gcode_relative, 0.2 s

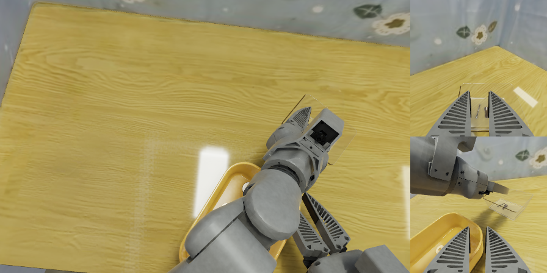R 371 -127 75, 83 21 -52, 11 -97 -22, 33. L 536 -187 76, 58 -55 -59, -69 -72 0, 37. Camera 341 87 655, 28 -7 -96, -5 -100 6

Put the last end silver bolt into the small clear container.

T1 G91 G1 X-5.9 Y-0.4 Z18.7 A0.5 B-2.1 C-0.7 S34.4
T2 G91 G1 X-10.3 Y3.3 Z16.7 A-2.8 B-2.9 C0.0 S60.4
